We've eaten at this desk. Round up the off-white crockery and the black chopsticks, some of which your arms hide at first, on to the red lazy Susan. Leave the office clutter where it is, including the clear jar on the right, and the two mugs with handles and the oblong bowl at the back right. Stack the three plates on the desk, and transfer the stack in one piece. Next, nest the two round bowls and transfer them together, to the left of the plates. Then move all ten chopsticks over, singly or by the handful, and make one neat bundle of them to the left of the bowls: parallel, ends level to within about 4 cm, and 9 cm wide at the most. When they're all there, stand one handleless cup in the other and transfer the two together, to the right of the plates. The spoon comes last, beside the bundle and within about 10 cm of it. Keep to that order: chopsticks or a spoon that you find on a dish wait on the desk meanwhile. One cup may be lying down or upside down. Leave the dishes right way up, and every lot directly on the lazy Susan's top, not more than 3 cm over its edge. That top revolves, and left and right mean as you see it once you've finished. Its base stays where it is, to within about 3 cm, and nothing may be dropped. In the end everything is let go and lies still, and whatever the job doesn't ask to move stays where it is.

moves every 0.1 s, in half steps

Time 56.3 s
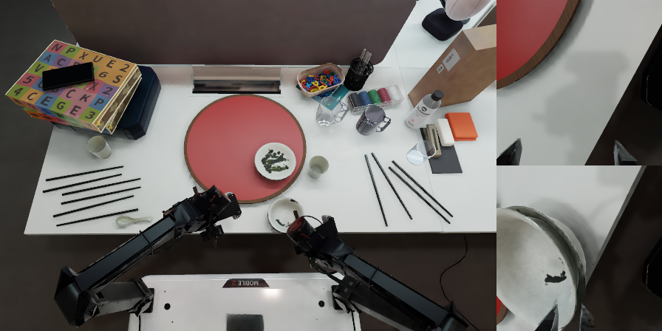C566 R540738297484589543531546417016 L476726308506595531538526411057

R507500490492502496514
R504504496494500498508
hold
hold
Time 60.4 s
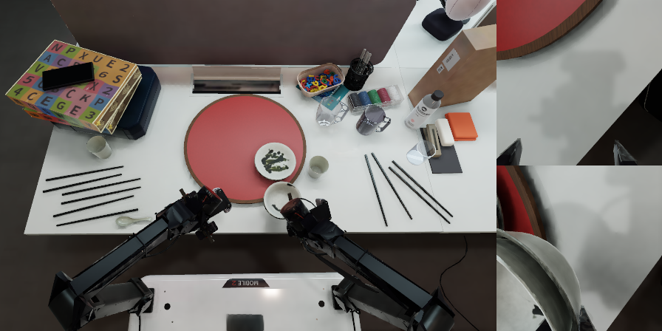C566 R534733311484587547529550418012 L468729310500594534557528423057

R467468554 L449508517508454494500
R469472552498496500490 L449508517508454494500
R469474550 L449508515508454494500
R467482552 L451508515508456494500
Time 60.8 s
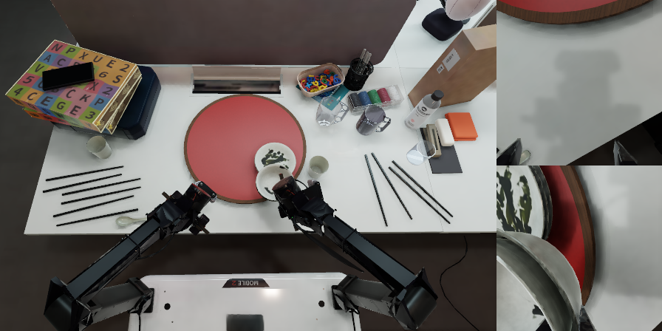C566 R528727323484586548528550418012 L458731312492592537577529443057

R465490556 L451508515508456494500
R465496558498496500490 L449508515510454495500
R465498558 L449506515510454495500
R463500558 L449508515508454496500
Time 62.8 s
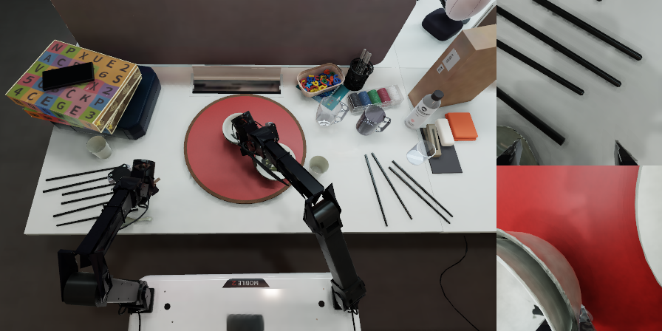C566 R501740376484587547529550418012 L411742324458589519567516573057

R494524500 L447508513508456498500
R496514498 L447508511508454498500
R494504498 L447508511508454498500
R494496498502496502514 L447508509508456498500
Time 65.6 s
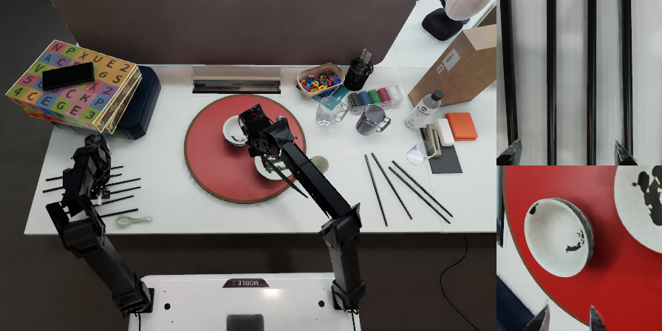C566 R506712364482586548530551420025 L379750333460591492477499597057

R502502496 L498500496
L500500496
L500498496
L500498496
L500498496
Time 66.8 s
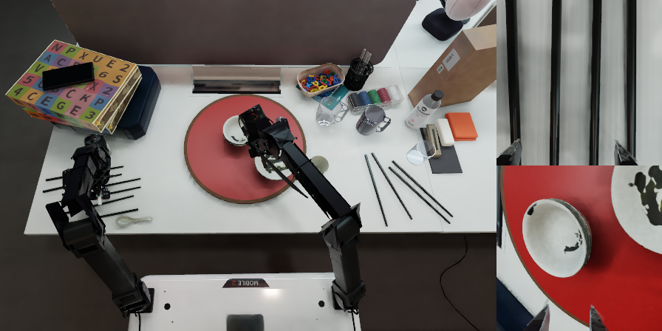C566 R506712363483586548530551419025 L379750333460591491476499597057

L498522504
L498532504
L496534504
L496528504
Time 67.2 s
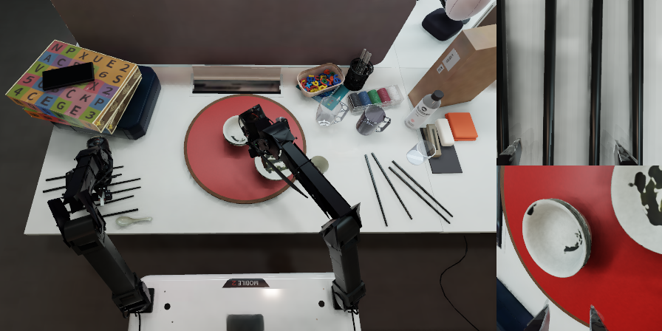C566 R506712363483586548530551419025 L379755333460591490476500597057

L496524504
L498514502
L498508500
L498504500500498498460
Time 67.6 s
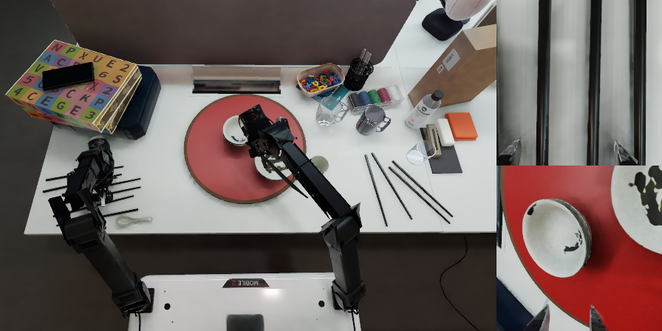C566 R506712363483586548530551419025 L378757334460591491476499597057

L500504500500498498460
L500504498500500498460
L502506498500500498476
L502504498500500498489
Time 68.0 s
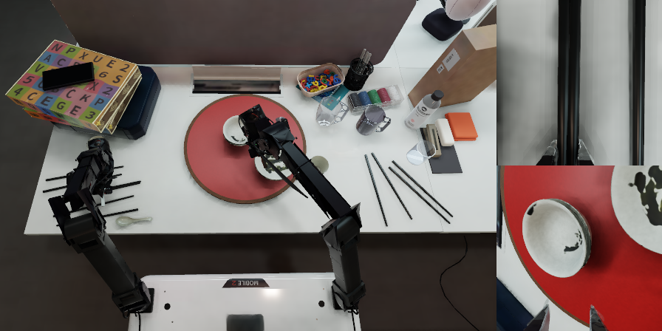C566 R506712363483586548530551419025 L378757334460591491475499597011

L502504498500500498490
L502504498498500498490
L502504498
L502488498
L502474498
L502462500
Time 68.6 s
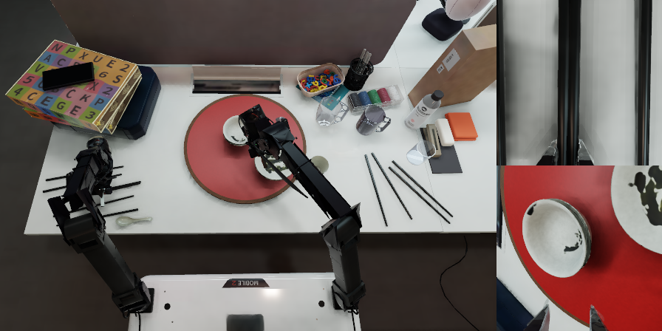C566 R506712363483586548530551419025 L379756333462592489475501597011

L498452504
L496462504
L496478502
L496486502
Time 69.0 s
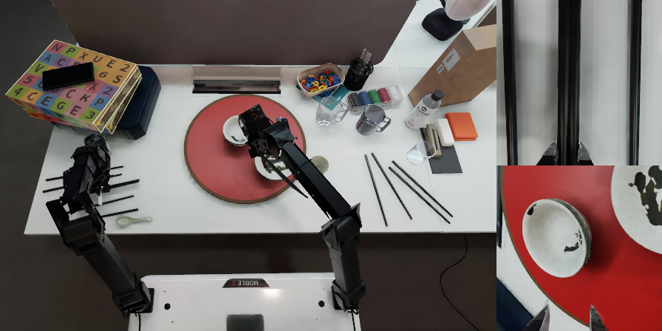C566 R506712363483586548530551419025 L379752333462592489475501597011

L496486504
L496486504
L496488504
L496492502
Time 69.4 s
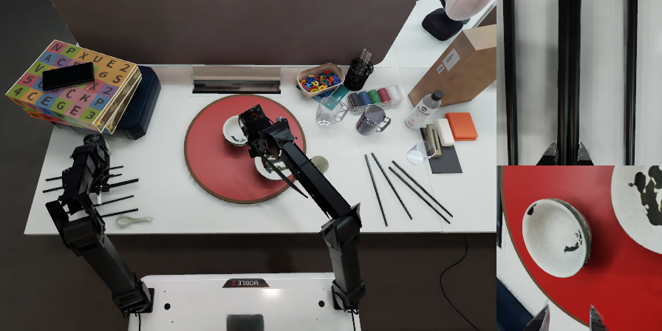C566 R506712363483586548530551419025 L378750333461592490475500597011

L498496502
hold
hold
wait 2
R520506497502494498500 L520498507502510500490
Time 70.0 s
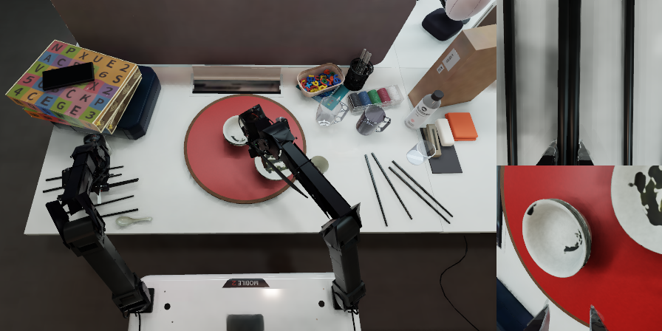C566 R507713363483586547531550419025 L379750333460591490475500597011

R540512492504488494500 L541498514500518500490
R556512495510480493506 L561498523500528500490
R562512497512476493506 L567498524500532500490
R562512497515474491509 L567496524500532500490
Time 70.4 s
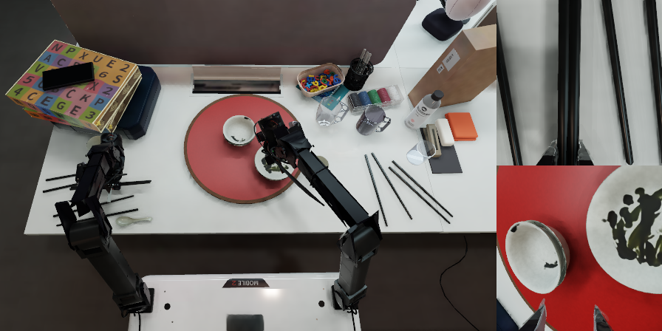C566 R519716360483586549541551425031 L390749337459591497492500600011

R560512495515472491506 L567496526502532500490
R562512495513472491509 L569498526500534500490
R562514495513474491507 L569498526500534500490
R562514495515474489510 L569498524500532498490
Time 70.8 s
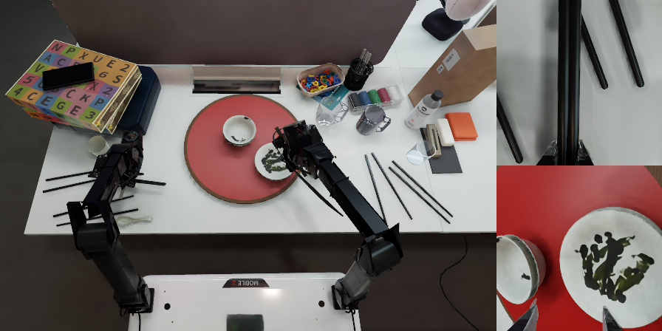C566 R533720357481584551555552435043 L403748341459591506514500599011

R562514495515472489507 L569498524500532498490
R562514495515472489510 L571498526500534498490
R562514495515472487507 L573498526500534498490
R564514496515474487509 L573498526500534498490
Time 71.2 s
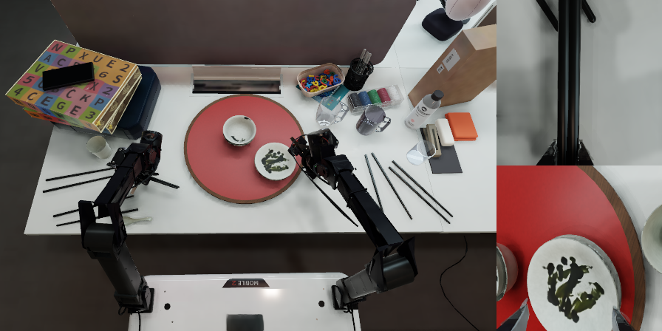C566 R545723355480582554566551446053 L414747345461591513532501595011

R562514495515474487506 L573498528502534498490
R562514493515474487510 L573498528502534498490
R564514494515474487507 L575498528500532498490
R564514496515474487510 L575500528500532498490
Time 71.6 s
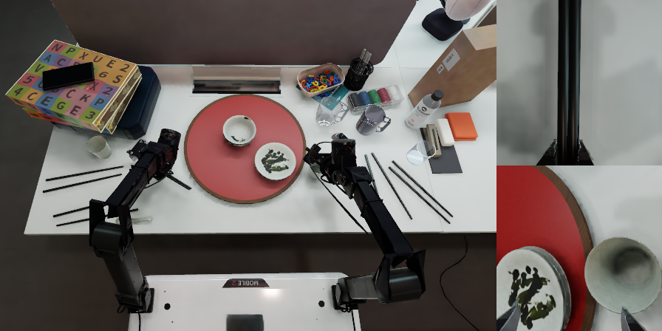C566 R561727351479580557578548461066 L429745350465591523554499584011

R562516495515474485507 L575504524498534498490
R562518493515474485509 L573504524498534498490
R562518493515474485506 L575504526498534498490
R560518495513474485509 L575504526498534498490
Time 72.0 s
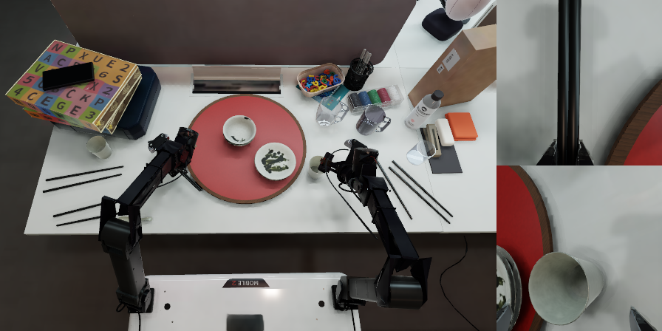C566 R574732349480578559587542474078 L443745355470591529570500571011

R560520495515474485507 L575504526498534498490
R562522495515474485507 L575504526500534498490
R562522493515474485500 L577504526500536498490
R562520495515474483500 L575504526498534498490
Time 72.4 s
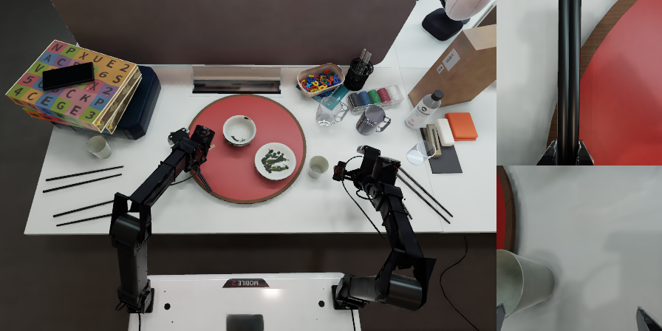C566 R588736346480576562593535488085 L456744359477591535584500555011

R560524493513474483500 L575506524498534498490
R560524493513476483500 L561512517498528498490
R560524493513476483500 L553518515498524498490
R560522493513476483500 L535526512500516496490
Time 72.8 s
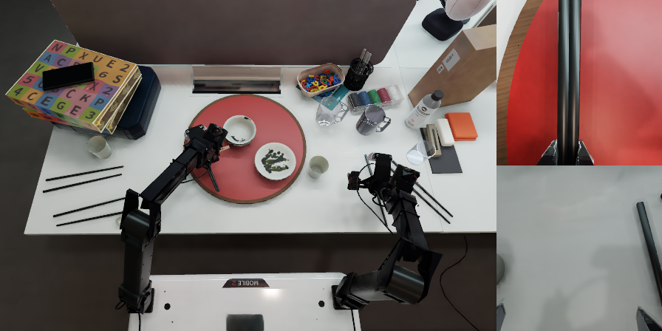C566 R601741344481574564597524501085 L466746362483591538592500540011

R560522493513476483500 L522530509500510496490
R552520493513478485500 L512532507500506498490
R546516495513480487500 L508534504
R540512498511482489500 L506524502
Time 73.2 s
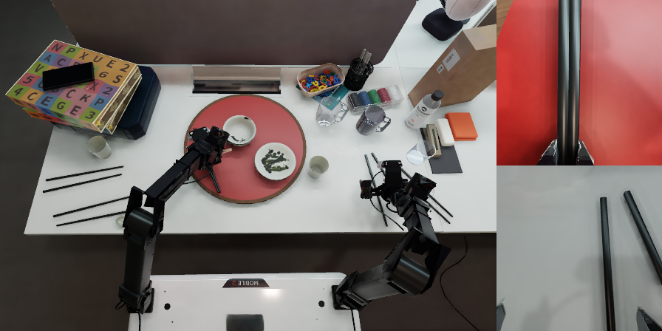C566 R612746342482573566598514511085 L467750363484591538593501538011

R536510500509484490500 L508512502
R528508502508486492500 L508506504500502496514
R524508501508486494500 L506506502500502496508
R520506503508488494500 L508506502
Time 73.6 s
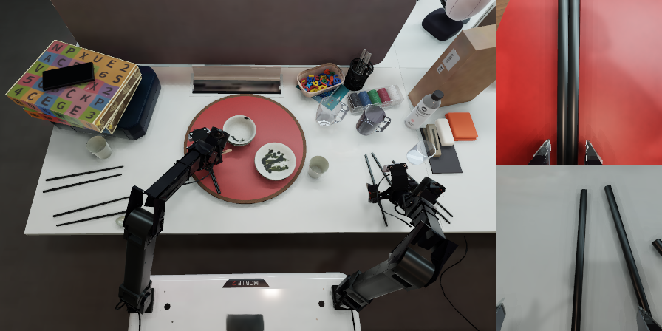C566 R619748341482572567598508518085 L468751363484591538593500537020

R518504503508490494500 L506506502
R514502503508490496500 L504482498
R512502503506492498500 L500460494
R508502502506492498500 L495438484
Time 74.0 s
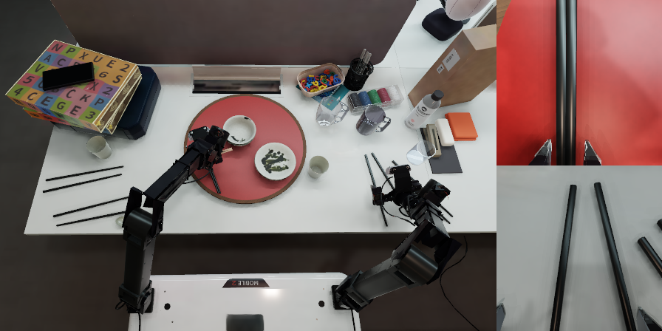C566 R622749340483572568598504521085 L468747363485591538593499537019

R506502502506494500500 L493426476
R506502504506494500500 L491432473
R502500506504494502500 L493454480
R502498506504494502500 L495464484
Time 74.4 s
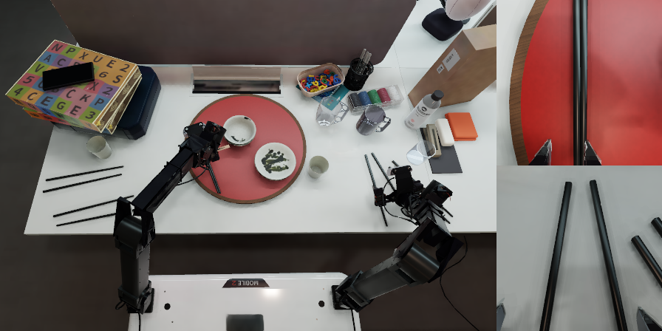C566 R624749340483571568597502523085 L466736359486591538593499537019

R500500502504496502500 L497466486
R498502500 L497464486
R498502502504496502500 L497470488
R498502502504496502500 L497476490
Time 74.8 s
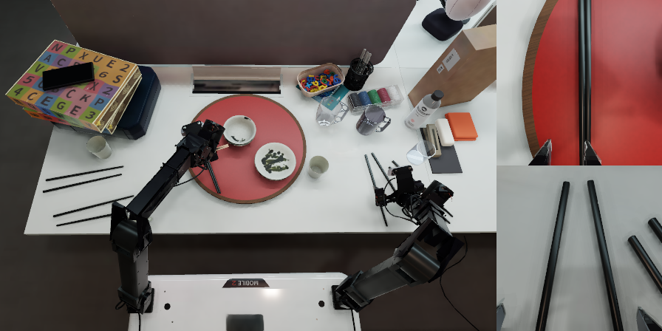C566 R625749340483571568597501523085 L466731357486591538593499536019

R498502504504496502500 L496478492
R498502504504496502500 L496478492
R498502504504496504500 L498480494
R502502502504496502500 L498486496
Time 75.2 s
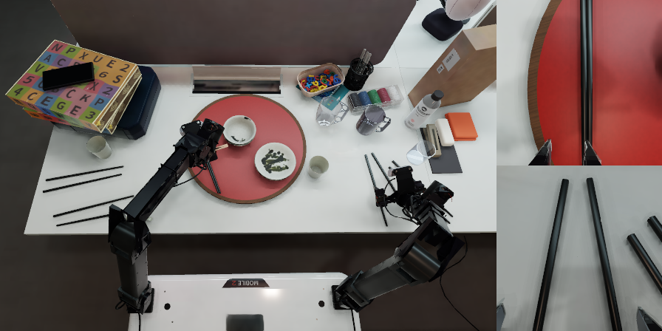C566 R625750340483571568597501523085 L466729356486591538593500536019

R504502502506494500500 L498492496
R502500504506494502500 L498494498
R498498506506496502500 L500494498
R496496506504496502500 L500494498
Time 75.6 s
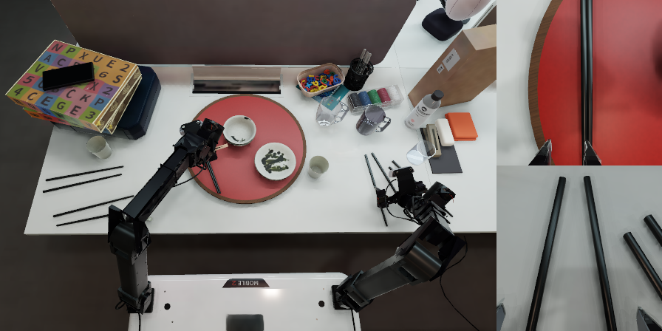C566 R626750340483571568597500524085 L466728356486591538593499536019

R496498504 L500494498
R496498504 L498496500
R496500502
hold
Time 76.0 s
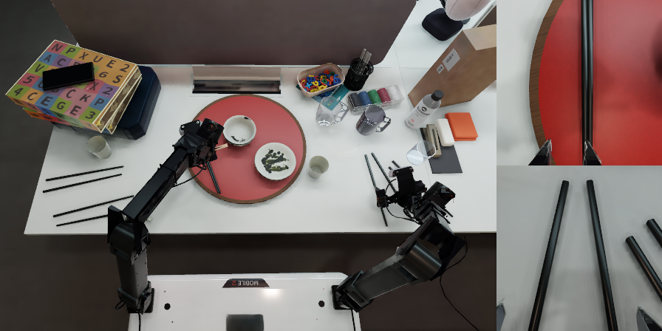C566 R626750340482570569597500526085 L466728356486591538593499536019

hold
hold
R500510506
R501520510
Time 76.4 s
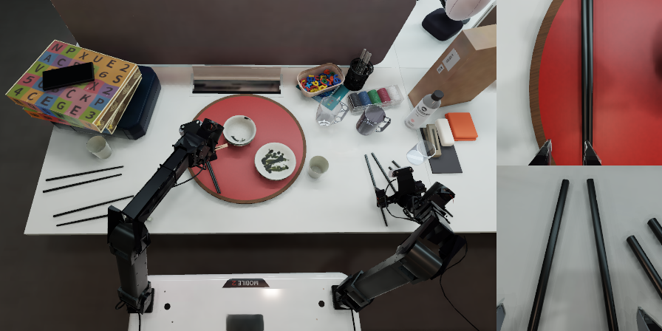C566 R626751340481570569597501526085 L466728356486591538593499536019

R501526512
R501528512502500500500
R502524508
R500522504
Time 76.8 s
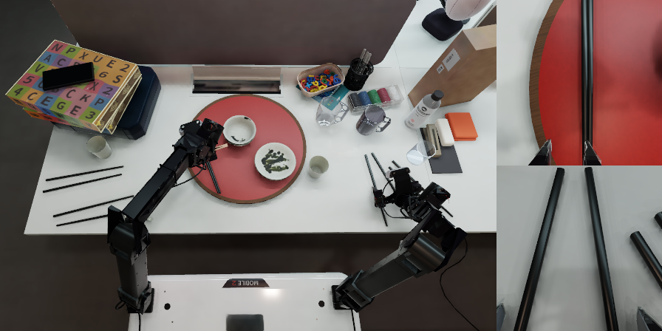C566 R626756342481570569596501526085 L466728356486591538593499536019

R498512502
R498504502
R498502500500500500460
R498500500500500500460
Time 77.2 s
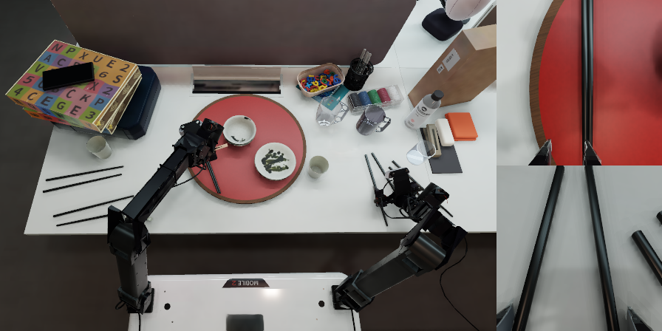C566 R626757342481569570596500526062 L466728356486591538593499536019

R498500500500500500460
R498502500498500500460
R498502500498500500460
R500502500498500500476
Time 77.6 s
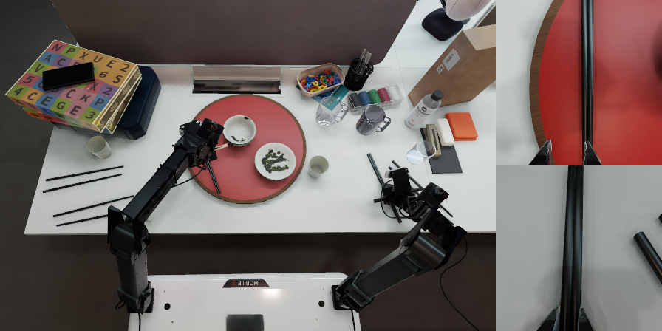C566 R626757343480569569596500527011 L466728356486591538593499536019

R502502498500500500489
R500502498500500500489
R500500500500500500489
hold
R500486500
R500472498
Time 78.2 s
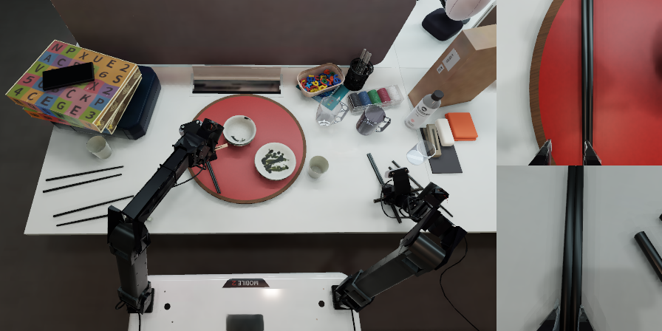C566 R625756342480570569596501527011 L466728356486591538593499536019

R500460500
R502454502
R500470502
R500486500
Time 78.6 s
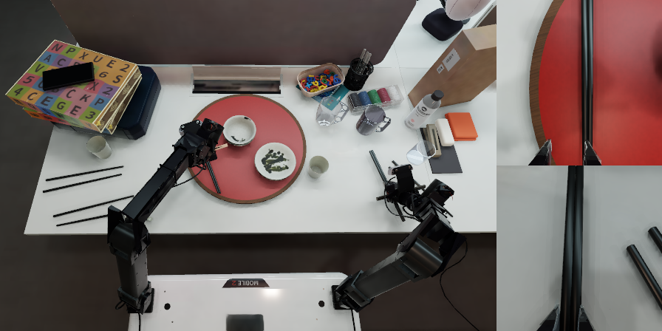C566 R625751342480570569596501527011 L466728356486591538593499536019

R500494500
R502494502
R502494502
R502494502
R502494502
R502496502
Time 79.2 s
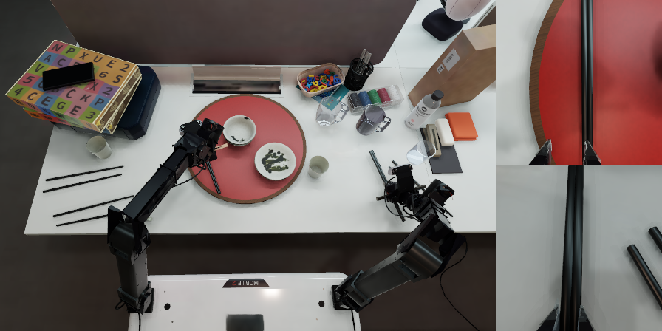C566 R625750342480570569596501527011 L466728356486591538593499536019

hold
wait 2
R480492503 L481504489500490500500
R460484506 L461510482500480500500
R441480511 L441516475498472500507
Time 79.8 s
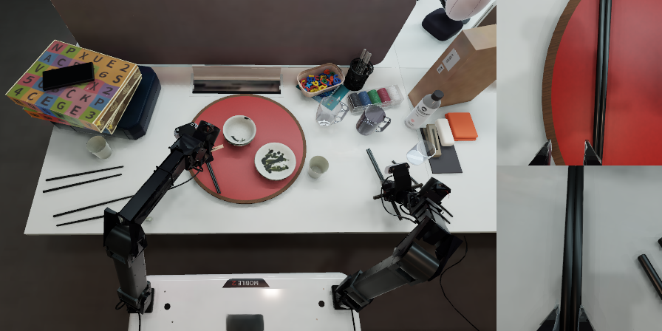C566 R620748343480569569596500528011 L461729353483591537590499543020

R435480512 L433520472500468500507
R433478512 L432518468500466500511
R435478512498502502490 L432518470500466500507
R435480510 L434518470500466500510
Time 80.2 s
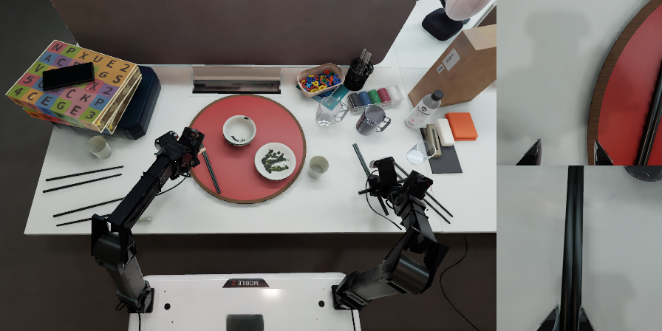C566 R607743346479569569596500529011 L448732347475591532579500561033

R435482510 L432520468500466500508
R435482510498502500490 L432520468500466500511
R435480510 L432520468500466500508
R435480510 L434520468500466500511
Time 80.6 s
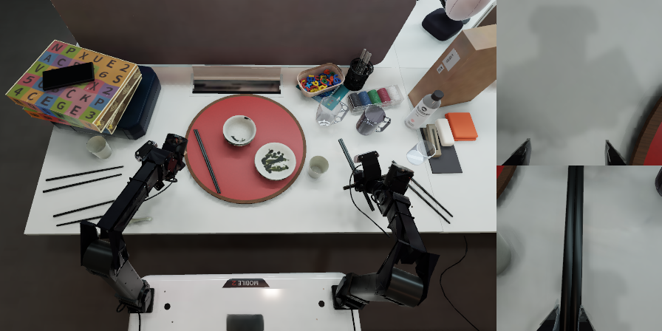C566 R594738348478569569595500530011 L435735341469591526564500577047

R435480510498502502490 L434520466500466500507
R437482509 L432520466500466500511
R437480511 L432520466500466500508
R435480512 L432520468498466500511
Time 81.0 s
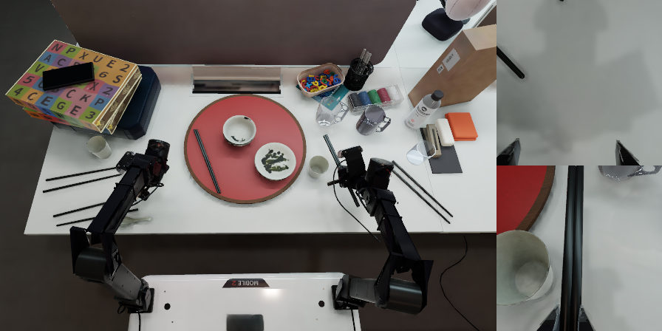C566 R580734350477570568595501531011 L422738335464591519545499589061

R435484512 L432520466498468500507
R435490512500504500490 L432520466498468500510
R435494514 L434520466500468500507
R435496516 L434522466500466500505
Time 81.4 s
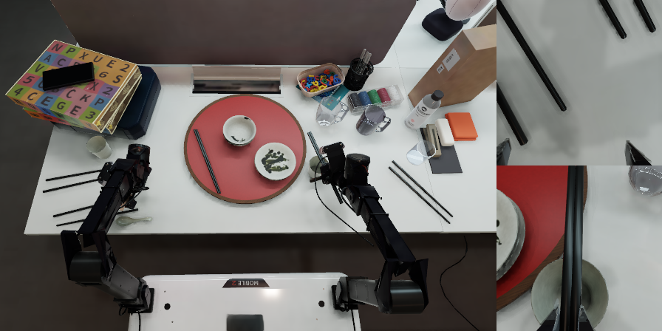C566 R566732351477570567595501532011 L409742330461592511525499597072

R435496520502502500490 L434520464498466500500
R435494520 L434520464498468502500
R433494520 L434522464498468502500
R433494518 L440522467498470500500
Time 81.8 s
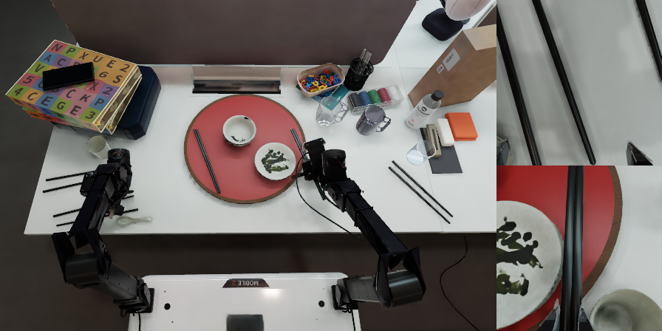C566 R552731354476570567594501533011 L396744324459591503504498600073

R433494518 L446522469496474500500
R433494518 L455520473496478500500
R433496518502504500490 L461518476496480498500
R433496518 L467516478496484498500
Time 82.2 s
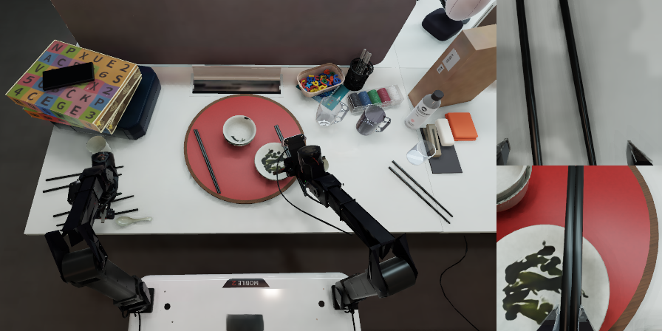C566 R538730357475570567594501533011 L387747320459591497489498599073

R433498516 L473514480496486498500
R433498514500502500490 L479512487498488498500
R433498514 L483512487498488498500
R433498516 L485512489498490498500
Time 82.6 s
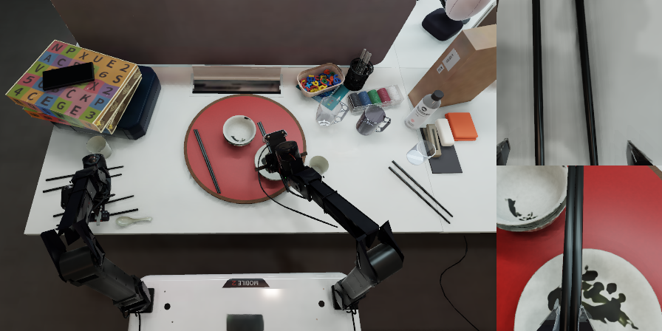C566 R524729359474570567594502535011 L383748317460591494481498598073

R433500514 L487512489498492498500
R435502514 L489512489498494498500
R433500514 L491510489496494498500
R433502514502502498490 L491512489496494498500
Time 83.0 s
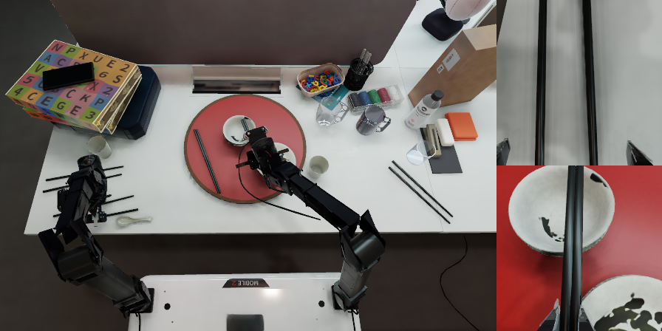C566 R510729361474570567594502535011 L380748316460591492477498597073

R433504514 L491512489496492498500
R433506516 L491510489496492498500
R433504514 L493510490496494498500
R435506514 L497508490
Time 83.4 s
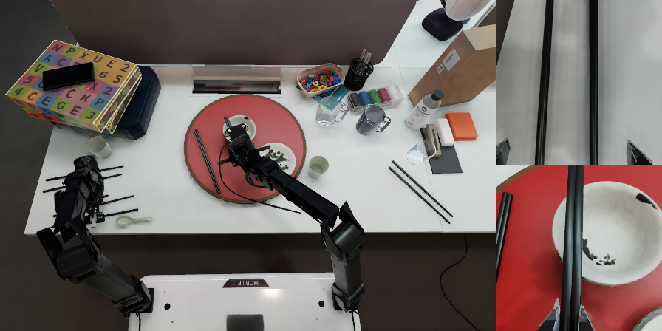C566 R496730364473570567593502536011 L378749316460591491473498596073

R435508514500502498490 L500508492
R439522513 L502508494
R445534511 L502506494
R451546511 L502506494
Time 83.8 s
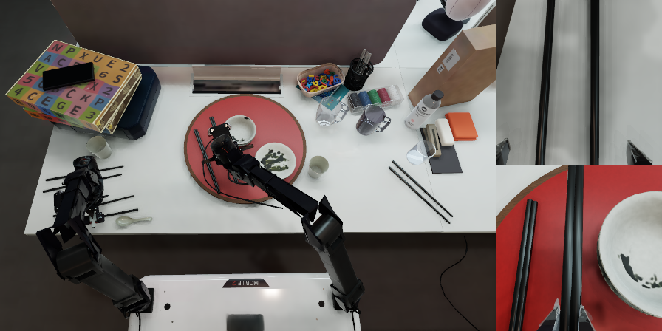C566 R483734366473570566593502537011 L377749315460591491473498596073

R453550511 L502508494
R463550510 L502506494
R471548510 L502504496
R485540511506504502490
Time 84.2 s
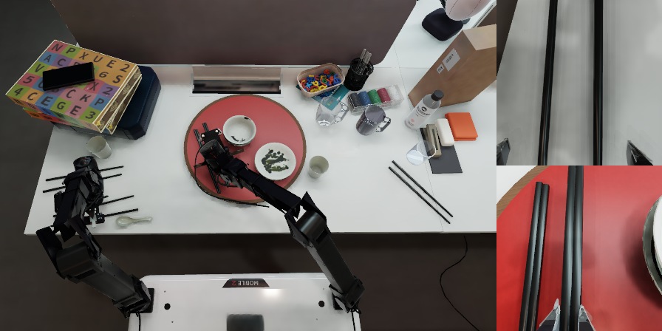C566 R477745367474571565593501537011 L378750315461591489473499596073

R493536510506504502490
R498530508504504502490
R498530504
R492522502
